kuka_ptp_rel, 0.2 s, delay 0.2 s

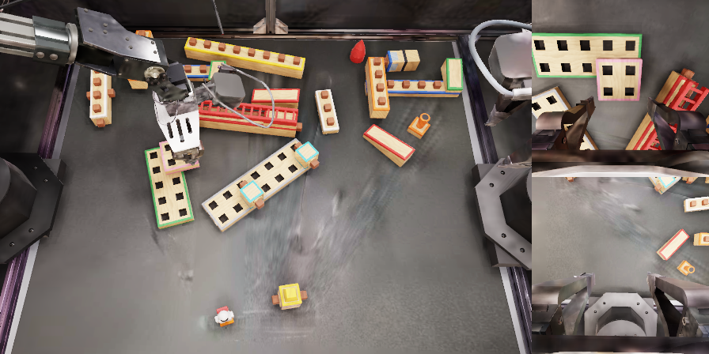R joints 4 -43 29 -2 86 3, -4 -278 287, -1 31 -95, 100 2 -1, 54. L joints 19 6 30 2 51 -1, 117 148 62, 1 -2 -100, 96 28 0, 68. Camera -254 2 729, 41 0 -91, 1 -100 0

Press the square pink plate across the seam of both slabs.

R: GRIP(53.5)
L: PTP_REL {A1 0.13, A2 0.74, A3 0.25, A4 -0.22, A5 -0.94, A6 0.46}
L: GRIP(68.4)
